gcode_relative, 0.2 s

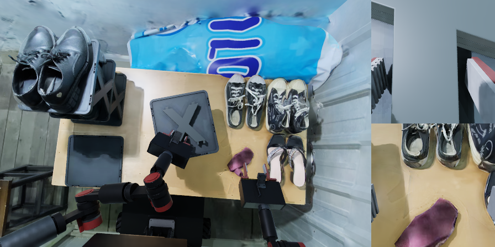R 310 -400 194, 78 1 -63, 0 -100 -1, 70. L 411 -91 196, 46 -18 -87, -35 -94 1, 53. Camera 374 -120 1038, 11 0 -99, 7 -100 0

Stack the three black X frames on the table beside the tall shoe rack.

T2 G91 G1 X-0.5 Y-1.0 Z1.0 A-0.1 B0.1 C0.1 S50.7
